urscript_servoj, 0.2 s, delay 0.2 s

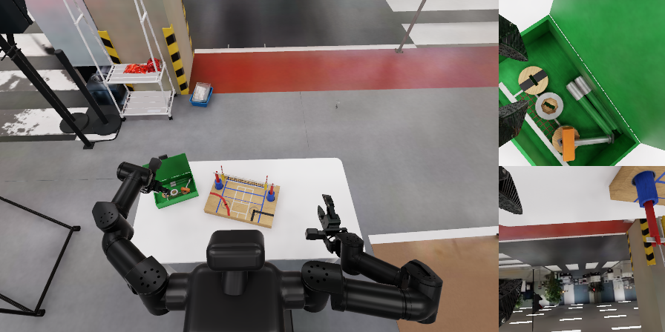R joints -75 -101 119 -135 6 28 -31, 428 -385 207, 96 9 -26, 27 -6 96, 80. L joints -76 50 -78 -59 64 66 -16, 555 425 62, 24 -7 -97, -27 -96 0, 51. Camera -108 -42 1327, 55 -1 -84, -2 -100 -1
servoj([-1.3067, -1.7704, 2.0808, -2.3631, 0.1039, 0.4868, -0.5408]) # right
rq_move(40) # right
servoj([-1.3237, 0.8649, -1.3657, -1.0214, 1.1091, 1.1442, -0.2873]) # left
rq_move(118) # left

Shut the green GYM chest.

servoj([-1.3513, 0.8939, -1.3523, -1.0742, 1.1243, 1.1848, -0.2736]) # left
rq_move(116) # left
